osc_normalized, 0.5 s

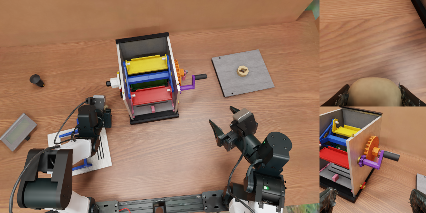R 246 -210 271, 87 41 -28, 45 -89 6, 69. L 391 204 35, 75 -10 -66, -13 -99 0, 47. Camera 54 -9 947, 34 -2 -94, -9 -100 -1

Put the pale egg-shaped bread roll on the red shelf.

[0.000, 0.000, 0.000, 0.000, 0.000, 0.000, -0.51, -0.332, -0.069, 0.156, -0.015, 0.007, 0.031, 0.05]
